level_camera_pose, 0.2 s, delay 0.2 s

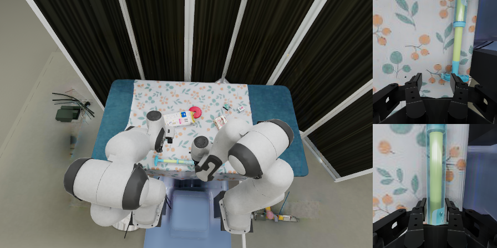R 75 1181 349, -1 100 -1, -5 -1 -100, 28. L -143 1090 420, -1 100 -7, -3 -7 -100, 47. Camera 1208, 1 89 46, 100 -1 0
R519795337499600499495499400028 L464772355499600493497493400047

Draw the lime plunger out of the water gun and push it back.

R518795338499600500494500400053
